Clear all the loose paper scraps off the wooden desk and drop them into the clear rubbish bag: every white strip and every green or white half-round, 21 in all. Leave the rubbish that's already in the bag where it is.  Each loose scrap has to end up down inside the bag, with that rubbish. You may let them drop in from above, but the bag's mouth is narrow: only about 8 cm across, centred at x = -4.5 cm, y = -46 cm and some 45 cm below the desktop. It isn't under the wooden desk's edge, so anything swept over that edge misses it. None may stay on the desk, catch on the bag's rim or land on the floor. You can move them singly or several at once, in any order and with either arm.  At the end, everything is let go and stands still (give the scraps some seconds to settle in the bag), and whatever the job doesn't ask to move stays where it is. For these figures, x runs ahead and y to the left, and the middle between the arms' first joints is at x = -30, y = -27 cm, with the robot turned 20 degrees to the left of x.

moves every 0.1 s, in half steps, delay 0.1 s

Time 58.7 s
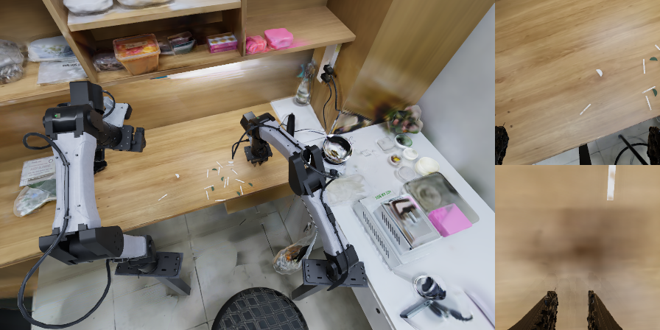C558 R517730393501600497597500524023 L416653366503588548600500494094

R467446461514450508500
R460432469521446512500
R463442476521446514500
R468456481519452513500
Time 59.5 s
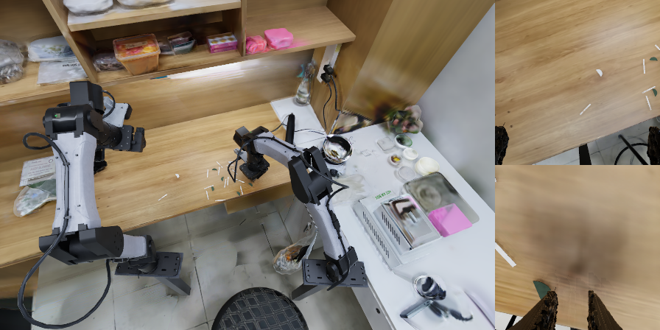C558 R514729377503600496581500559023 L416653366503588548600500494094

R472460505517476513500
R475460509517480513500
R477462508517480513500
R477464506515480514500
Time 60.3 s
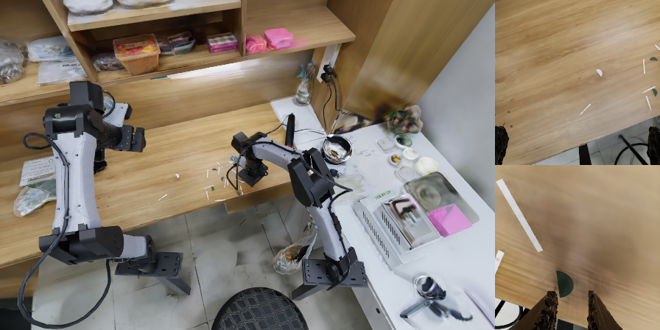C558 R512730373502600498573500568023 L416653366503588548600500494094

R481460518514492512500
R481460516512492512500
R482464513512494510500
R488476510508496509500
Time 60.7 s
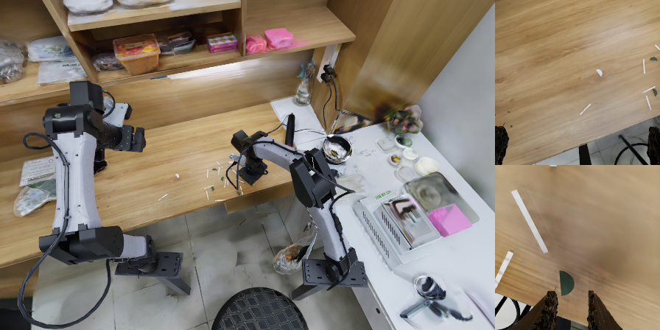C558 R510726375499600502571499570023 L416653366503588548600500494094

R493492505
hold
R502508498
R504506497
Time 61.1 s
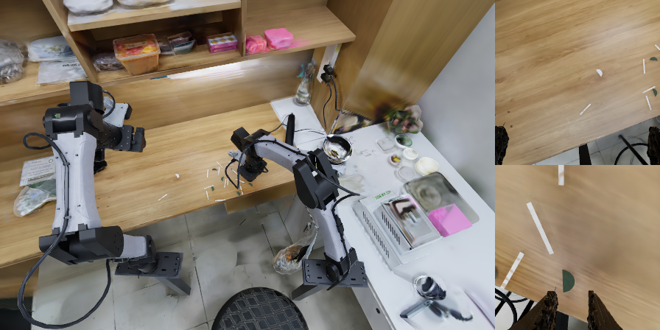C558 R510724376497600504570499571023 L416653366503588548600500494094

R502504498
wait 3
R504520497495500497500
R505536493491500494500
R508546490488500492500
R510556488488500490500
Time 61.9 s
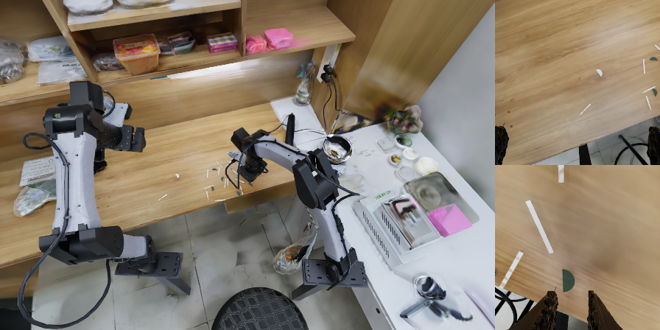C558 R510725375497600504570499571023 L416653366503588548600500494094

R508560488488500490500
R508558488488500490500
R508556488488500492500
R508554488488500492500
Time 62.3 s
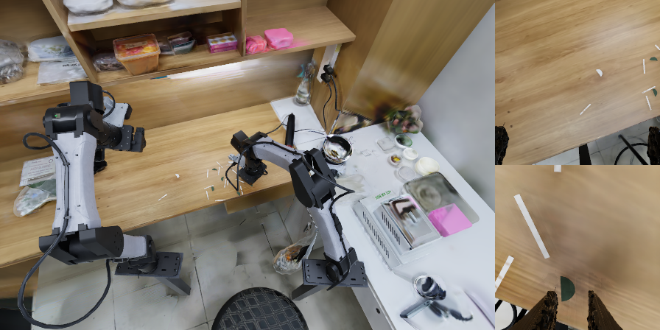C558 R511730374500600500570500571023 L416653366503588548600500494094

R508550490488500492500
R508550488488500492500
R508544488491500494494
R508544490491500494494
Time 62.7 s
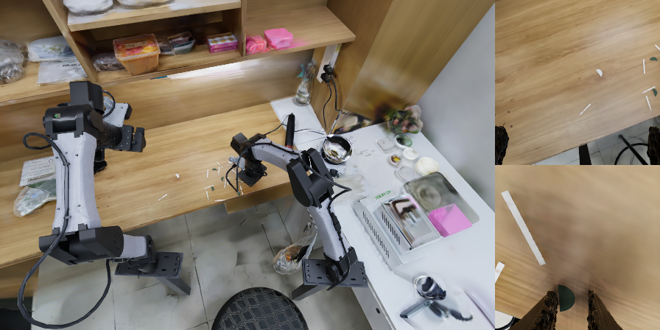C558 R511731374501600499570500571021 L416653366503588548600500494094

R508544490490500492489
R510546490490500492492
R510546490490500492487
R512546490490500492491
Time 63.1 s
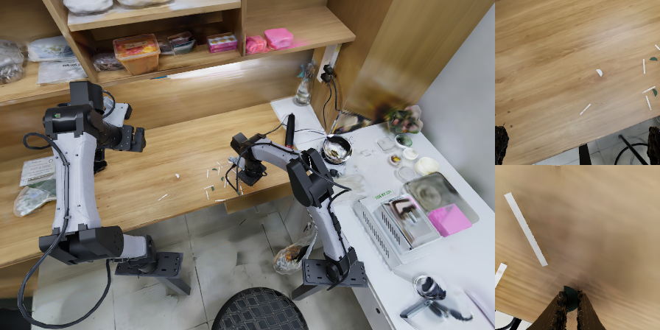C558 R511731374500600499570501571008 L416653366503588548600500494094

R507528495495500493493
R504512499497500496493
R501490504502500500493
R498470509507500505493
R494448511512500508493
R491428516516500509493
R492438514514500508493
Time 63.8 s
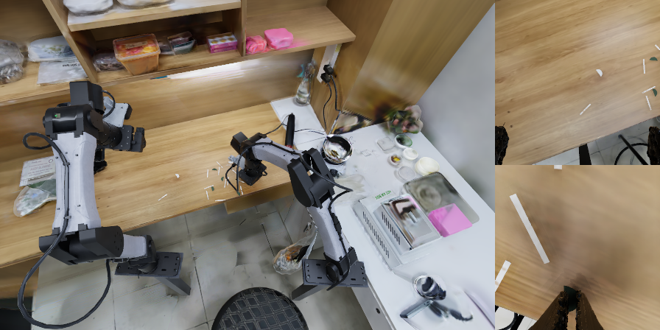C558 R510728375498600502570500571008 L416653366503588548600500494094

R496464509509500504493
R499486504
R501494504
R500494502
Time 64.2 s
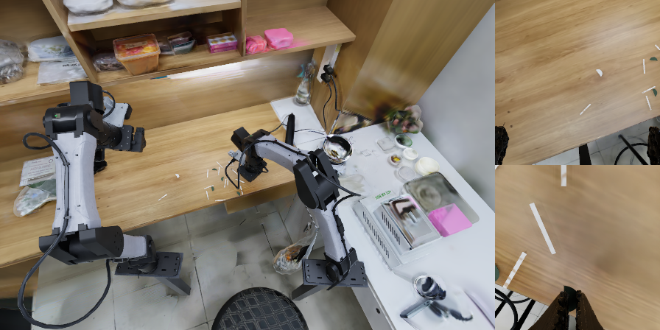C558 R509724376496600505570500571008 L416653366503588548600500494094

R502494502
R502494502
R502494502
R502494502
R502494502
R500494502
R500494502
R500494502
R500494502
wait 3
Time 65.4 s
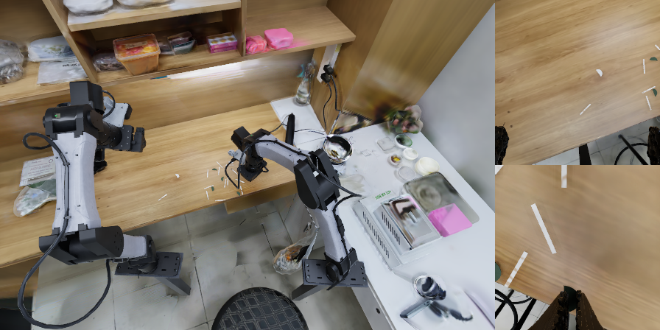C558 R509723376495600505570499571008 L416653366503588548600500494094

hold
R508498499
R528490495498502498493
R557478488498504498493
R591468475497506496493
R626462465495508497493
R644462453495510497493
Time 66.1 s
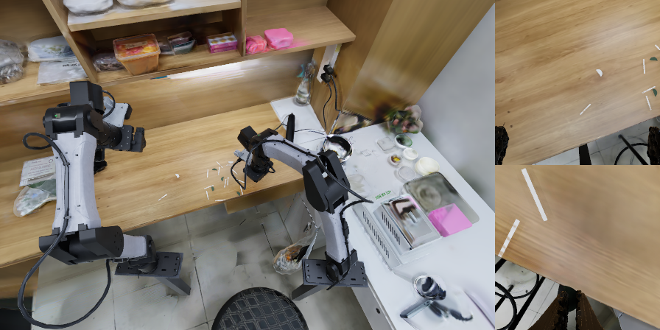C558 R520717372496600505572499570008 L416653366503588548600500494094

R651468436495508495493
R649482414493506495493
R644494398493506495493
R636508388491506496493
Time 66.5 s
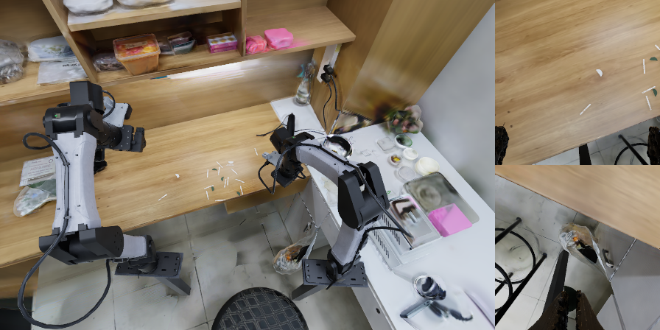C558 R545711359498600504576499565008 L416653366503588548600500494094

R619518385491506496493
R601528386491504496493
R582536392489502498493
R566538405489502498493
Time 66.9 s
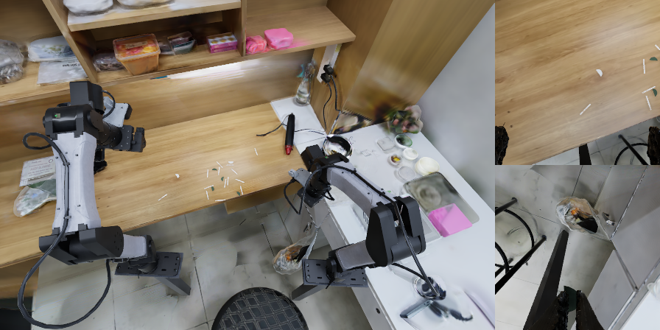C558 R564713340499600502580499561008 L416653366503588548600500494094

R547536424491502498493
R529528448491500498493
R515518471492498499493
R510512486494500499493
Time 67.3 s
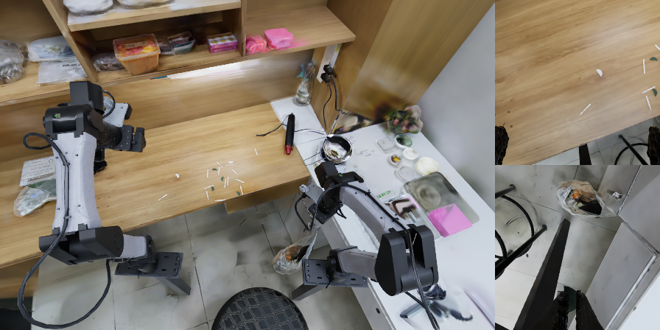C558 R569716331499600501580500560008 L416653366503588548600500494094

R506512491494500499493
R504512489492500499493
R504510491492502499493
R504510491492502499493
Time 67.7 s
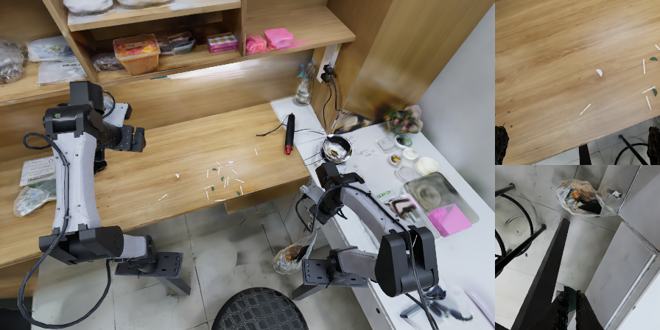C558 R569716331499600501580500560008 L416653366503588548600500494094

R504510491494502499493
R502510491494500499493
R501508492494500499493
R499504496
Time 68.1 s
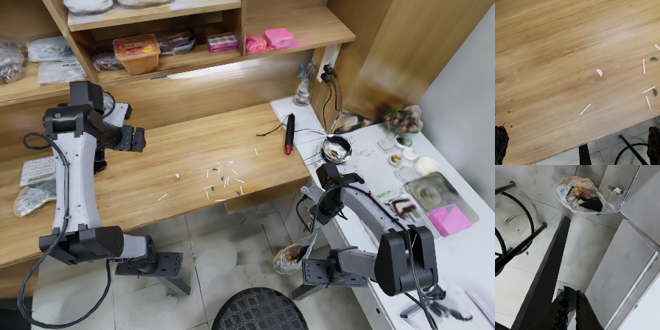C558 R570717330500600499580501560008 L416653366503588548600500494094

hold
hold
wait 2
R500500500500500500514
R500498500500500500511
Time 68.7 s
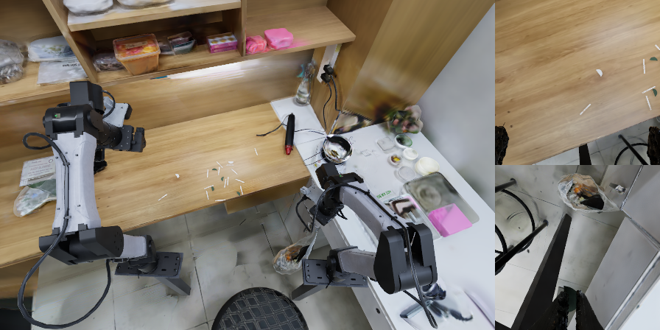C558 R570717330500600499580501560010 L416653366503588548600500494094

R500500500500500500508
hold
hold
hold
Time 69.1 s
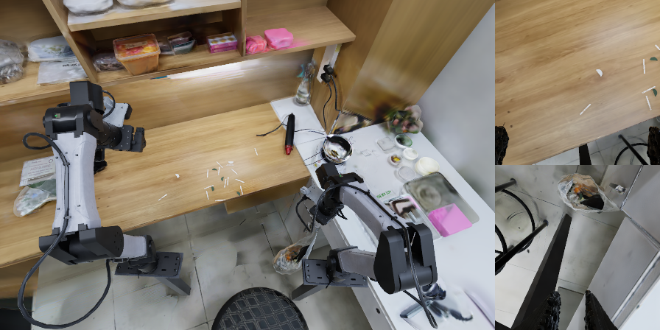C558 R570717330500600499580501560019 L416653366503588548600500494094

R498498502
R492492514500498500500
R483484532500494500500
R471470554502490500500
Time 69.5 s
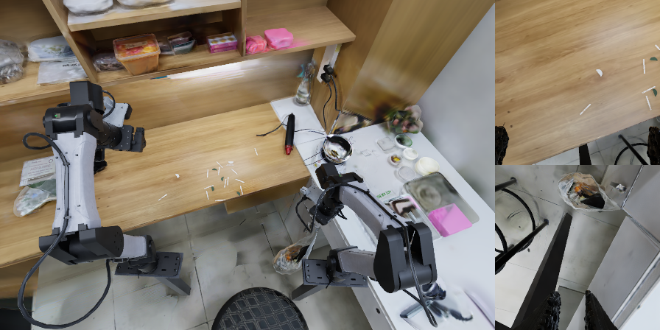C558 R570718330500600497580502560019 L416653366503588548600500494094

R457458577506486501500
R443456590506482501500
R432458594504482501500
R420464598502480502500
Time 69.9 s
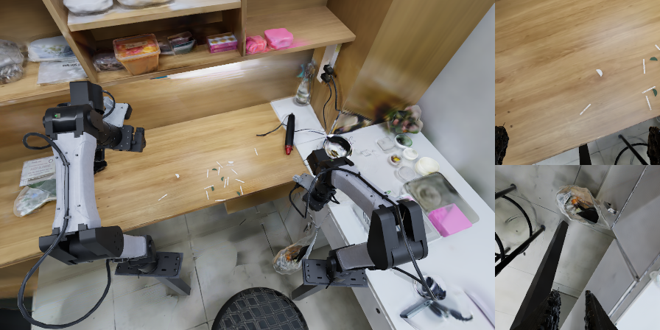C558 R562713345500600499575501567019 L416653366503588548600500494094

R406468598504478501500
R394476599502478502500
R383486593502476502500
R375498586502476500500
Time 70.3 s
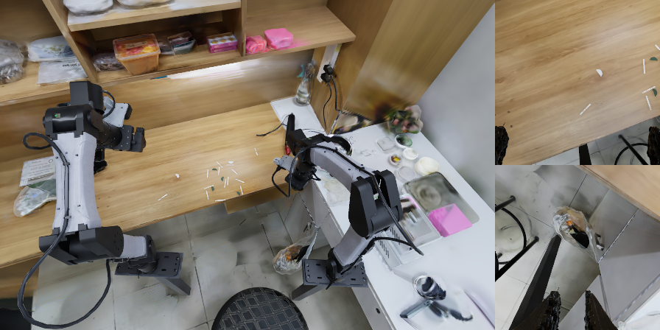C558 R546709363499600502565499576019 L416653366503588548600500494094

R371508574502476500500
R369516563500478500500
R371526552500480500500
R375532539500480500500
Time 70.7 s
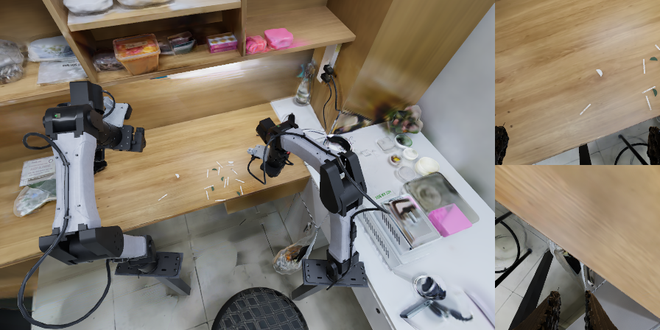C558 R524713376498600503553499585019 L416653366503588548600500494094

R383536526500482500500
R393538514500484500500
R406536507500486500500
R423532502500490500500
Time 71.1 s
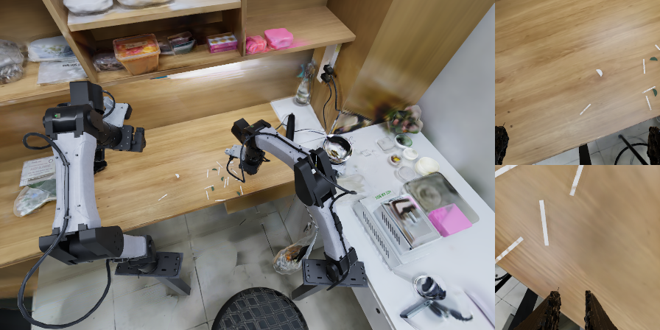C558 R506720380497600504544498590019 L416653366503588548600500494094

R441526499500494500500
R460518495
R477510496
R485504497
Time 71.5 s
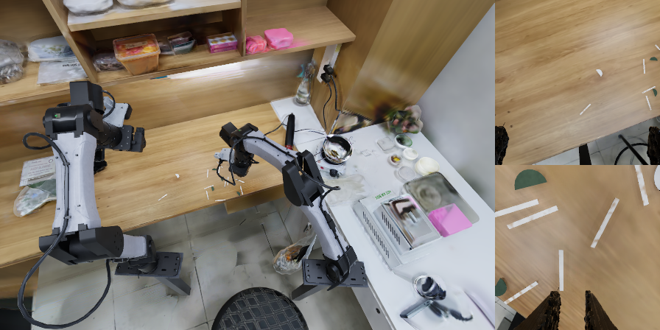C558 R499723380496600504540498592019 L416653366503588548600500494094

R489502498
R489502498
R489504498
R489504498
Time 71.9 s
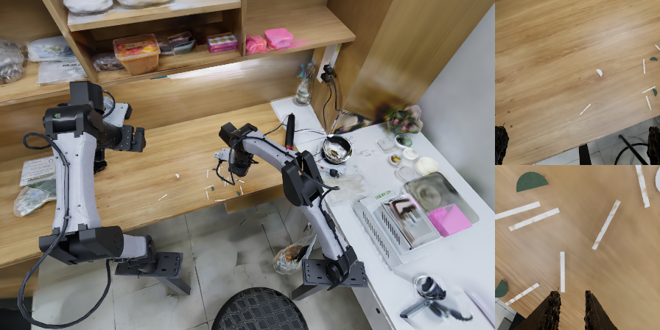C558 R499723380496600504540498591019 L416653366503588548600500494094

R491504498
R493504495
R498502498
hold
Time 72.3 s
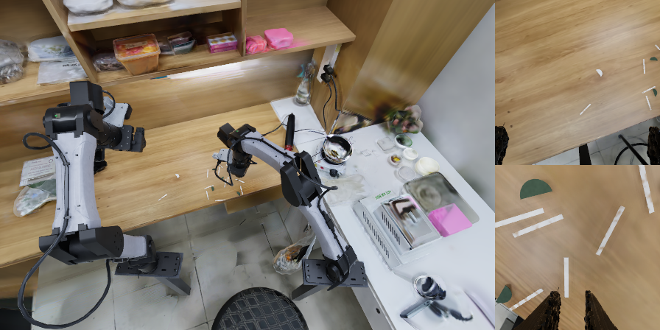C558 R498723380496600503541498591019 L416653366503588548600500494094

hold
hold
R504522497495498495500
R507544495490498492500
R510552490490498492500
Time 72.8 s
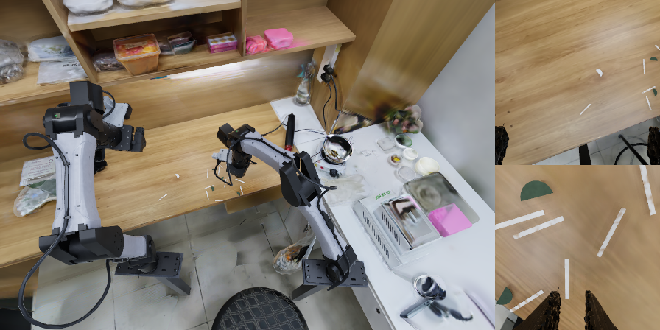C558 R498725380497600502541499591019 L416653366503588548600500494094

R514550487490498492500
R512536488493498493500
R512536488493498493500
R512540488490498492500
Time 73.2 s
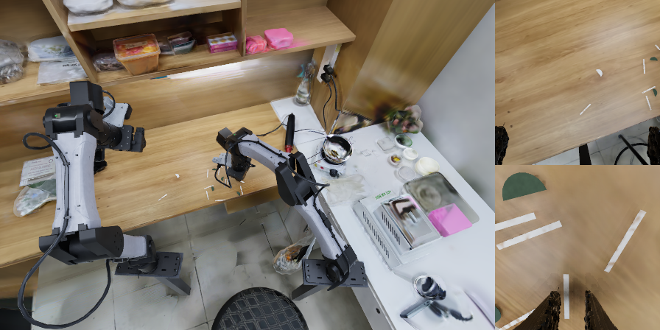C558 R498731379500600499541501591019 L416653366503588548600500494094

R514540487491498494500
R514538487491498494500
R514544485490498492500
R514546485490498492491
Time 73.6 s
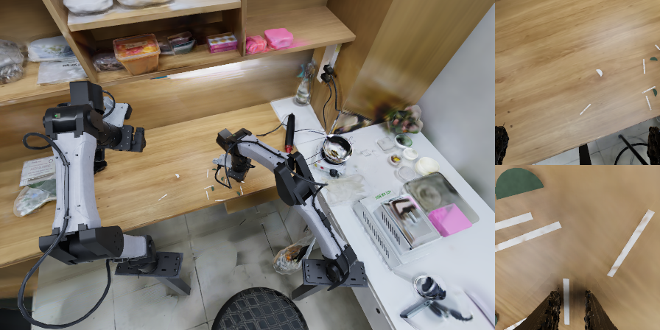C558 R499731379501600498541501591019 L416653366503588548600500494094

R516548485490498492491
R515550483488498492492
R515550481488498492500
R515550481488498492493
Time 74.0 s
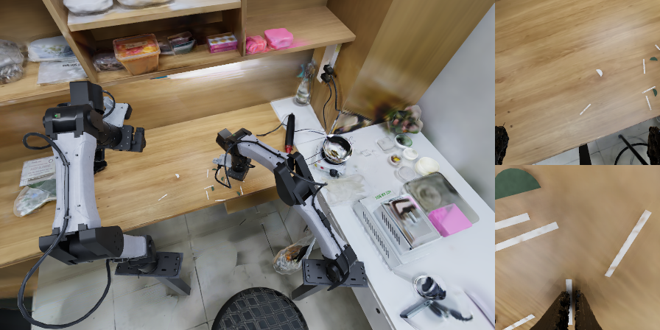C558 R499731379502600498541501591004 L416653366503588548600500494094

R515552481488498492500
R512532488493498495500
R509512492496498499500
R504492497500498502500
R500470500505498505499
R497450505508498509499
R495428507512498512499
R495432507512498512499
